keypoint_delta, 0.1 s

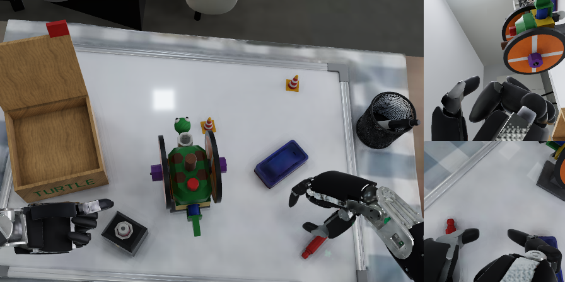R 221 813 205, -53 83 -16, -57 -21 80, 36, tips 16 16 148, -2 73 142, -6 41 89, -15 37 86, -37 37 81. L -103 701 189, 78 -12 61, -3 97 24, 36, tips 43 16 136, 57 74 125, 45 47 85, 53 47 79, 68 35 63. Camera 881, 7 92 39, 100 -8 0

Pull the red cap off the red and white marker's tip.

R502495488536517516535523506t500500500i500499500 L500500500500506501500494499i500499500
